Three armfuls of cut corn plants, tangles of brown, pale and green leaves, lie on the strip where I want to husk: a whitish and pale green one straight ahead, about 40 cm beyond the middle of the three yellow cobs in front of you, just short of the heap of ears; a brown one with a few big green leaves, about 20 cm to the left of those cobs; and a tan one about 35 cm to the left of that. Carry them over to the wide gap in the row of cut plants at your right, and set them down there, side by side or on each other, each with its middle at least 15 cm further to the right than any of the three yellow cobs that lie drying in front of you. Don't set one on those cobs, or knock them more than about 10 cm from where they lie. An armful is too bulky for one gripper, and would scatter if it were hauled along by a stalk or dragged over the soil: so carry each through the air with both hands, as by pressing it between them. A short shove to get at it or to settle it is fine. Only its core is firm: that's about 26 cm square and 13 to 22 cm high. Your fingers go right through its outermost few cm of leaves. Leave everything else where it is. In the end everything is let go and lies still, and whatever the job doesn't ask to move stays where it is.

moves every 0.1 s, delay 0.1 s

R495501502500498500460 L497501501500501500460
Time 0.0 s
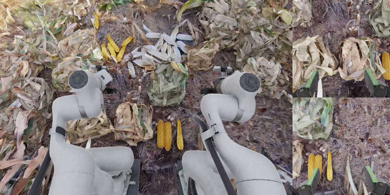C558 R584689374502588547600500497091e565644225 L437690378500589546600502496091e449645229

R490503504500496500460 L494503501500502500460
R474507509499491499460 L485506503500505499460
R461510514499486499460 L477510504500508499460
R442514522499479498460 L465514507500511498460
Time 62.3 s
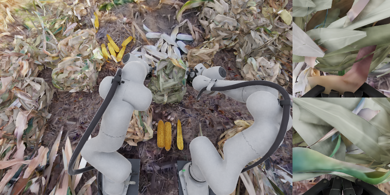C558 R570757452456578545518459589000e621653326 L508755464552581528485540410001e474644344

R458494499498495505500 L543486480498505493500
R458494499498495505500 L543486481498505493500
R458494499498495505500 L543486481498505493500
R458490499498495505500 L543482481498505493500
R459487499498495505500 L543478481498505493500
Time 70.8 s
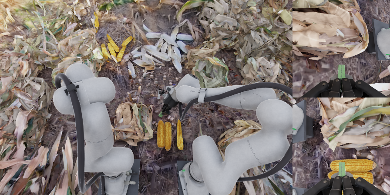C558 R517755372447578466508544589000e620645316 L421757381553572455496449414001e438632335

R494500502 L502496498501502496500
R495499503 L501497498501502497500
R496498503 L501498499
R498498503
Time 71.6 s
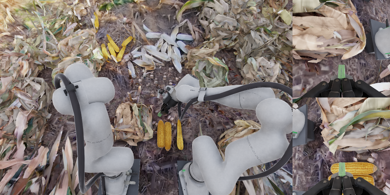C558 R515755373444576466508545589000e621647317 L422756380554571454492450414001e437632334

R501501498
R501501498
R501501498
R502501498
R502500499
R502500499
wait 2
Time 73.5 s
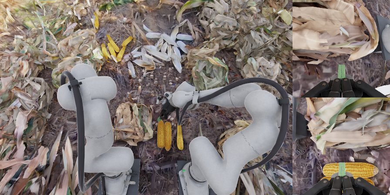C558 R515777372446577465508546588000e616653331 L425772379552571452491449415001e438638342

R475547505502501502500 L521547502503498499500
R470529506502501503500 L524532502503498499500
R468517507502501502500e493527524 L527521502503498499500
R467508507502501502500 L529513501503498499500
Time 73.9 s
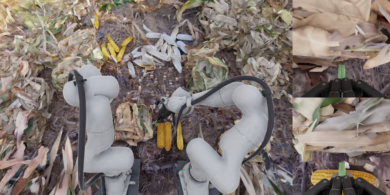C558 R509788372446576464507546588000e612660341 L431783379553570452491448415001e439643348

R466504507502502501500 L530510500503498500500
R465503507502503501500 L532509499503498500500
R465504506502503501500 L533508499503498501500
R468500505502503500500 L531503499502498501500
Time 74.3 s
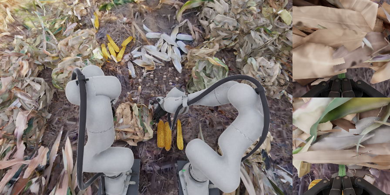C558 R501789373446576464506546589000e609663345 L438786379552570452490449414000e441643348

R467495505501503501500 L532497498502497500500e507488489
R467482505501503502500 L533484498501497499500e507482482
R467471505502503502500 L533473498501497499500
R467467505502503502500 L534470495500497498500
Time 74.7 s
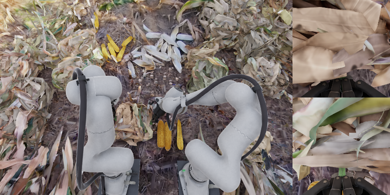C558 R501789374447577464507546589000e608662346 L438785381551573454492451413001e441641347

R468464503501503503500 L534470492499498497500
R469469502501503503500 L535477488498498496500
R469475500500503504500 L535484486497498495500
R469480499500504505500 L535490485496499495500
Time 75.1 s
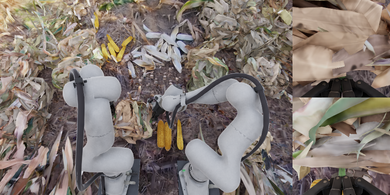C558 R501785375450579465507544589000e607659344 L438780382550575457493453412001e441638343

R469482498500504505500 L534492485496499495500
R468482498500504505500 L534493485496499495500
R468482499500504505500 L534493486496499495500
R468482499500504505500 L534492486496499495500
R468482499500504505500 L534492486496499495500
R468482499500504506500 L534492486496499495500
R468478499500504506500 L534488486496499495500
R468473499500505506500 L534484486496499495500
R468462500500505505500 L535472487496499495500
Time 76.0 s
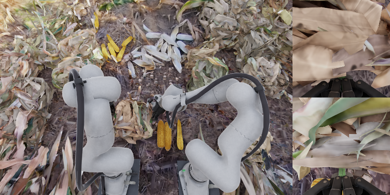C558 R501784375450579464506545589000e607658343 L438779382550575456494453412001e441637342

R469451500500504505500 L536462487496499495500
R476439502501504505500 L544449489497499494500
R483432504501504504500 L552441491497498494500
R498432507501504504500 L567441495497498493500
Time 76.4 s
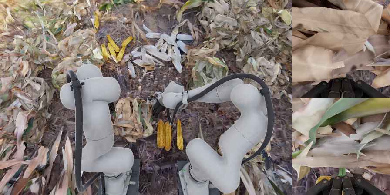C558 R502774376450579464506545589000e610654338 L439770383550575457494453412001e442633337

R511436510501504503500 L580444497497498493500
R527445513501503502500 L597454500497498493500
R539453516501502502500 L608462503497498492500
R547461518502501502500e529497461 L617470505497497491500
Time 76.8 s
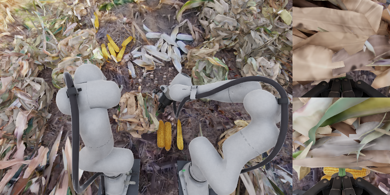C558 R517761379452580464508545589000e616648325 L454756387551575457494454412001e445628329

R551465520502501502500e527501464 L620475505497496490500
R553470520503500502500 L622480505497496490500
R553473520503500502500 L622484505498496490500
R553476520503499502500 L623487506498496491500
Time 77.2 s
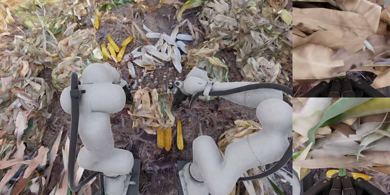C558 R543755383455582463509545589000e622646313 L480751391555572457492454412001e450626326

R554478520503499501500 L623488507498495491500
R553481520504499501500 L623490508498495491500
R553483520504499500500 L623492510498495491500
R553489518503499500500 L622496510498496491500
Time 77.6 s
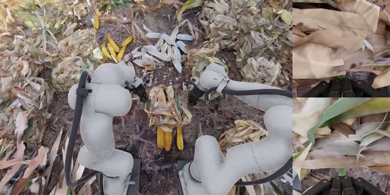C558 R570751387459584464509543590000e626645305 L507749393559570459492455411001e456627327

R553493517502499501500e515515495 L623500510498496492500
R553500516502499501500e517519499 L622505509498496492500
R553504516502499501500 L622508508498495492500
R551510515502499502500 L621513507498495492500
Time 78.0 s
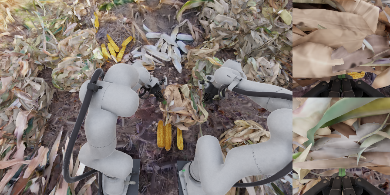C558 R597750388465586464510542590000e628646301 L534750395563567461491456411001e463631331

R551514515502499503500 L620516507498495492500e536533532
R548520515501499504500 L618521506497495493500e538538534
R547525515501499504500 L616524506497495493500
R538532516501499504500e526543514 L607530506497495493500
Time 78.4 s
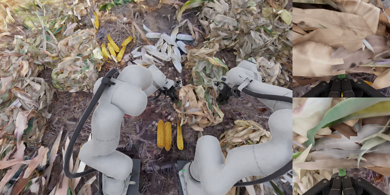C558 R623755388469588464510541591000e631651301 L560755395565566462491457410001e472638338

R530538517501499505500e526546516 L599536505497495493500
R516545518501500505500 L585542505497496494500
R505550518501500506500 L574545505497496495500
R492548518501500506500 L560543504497496495500
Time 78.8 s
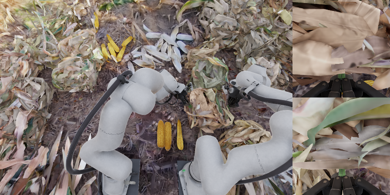C558 R641766387470588464510541591000e636659303 L578767395566564462490457410001e480649345

R482545519501500506500 L550539503498495495500
R475539520502501506500 L542532502498495495500
R471535520502501506500 L538527501499496495500
R469528519503501506500 L536519500500497495500
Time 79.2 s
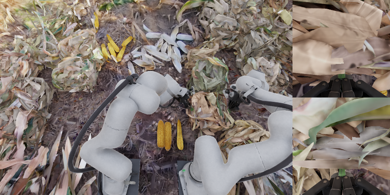C558 R644777387470587462509542590000e639666306 L582779397567564461492455411001e484658350

R468522518503501505500 L536513498500497495500
R468515518503501505500 L535506497500497495500
R468510517503501505500 L535501496500497495500
R468507517503501505500 L535498495500497495500
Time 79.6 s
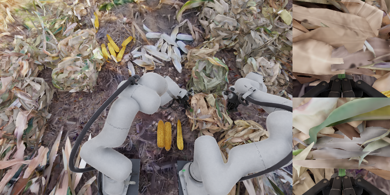C558 R644781388469587462509542590000e640669308 L582784398567564462492455411001e485662352

R467507517503501505500 L534497495500497495500
R467507516503501505500 L534497494500497495500
R467507516503500505500 L534497494500498495500
R467507516503500505500 L534497494500498495500
R467507516503501505500 L534497494500498495500
R467507516503501505500 L534497493500498495500
R466507516503501505500 L533497493500498495500
R466507516503501505500 L533497493500498495500
R466508516503501505500 L533498493500498495500
R466510516503501505500 L533500493500498495500
R469513515503501505500 L530503493500498495500
R473515515503501505500 L527505493500498495500
R484514515503501505500 L515505494500498495500
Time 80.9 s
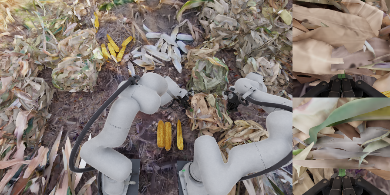C558 R645782388469587462509542590000e640670308 L582784398567564462492455411001e485662352

R496513515503501505500 L503505495500497495500
R508511515503501504540 L490505495499497496540
R520509514503501503540 L476505496499497497540
R527497511502501502540 L467496498499498498540
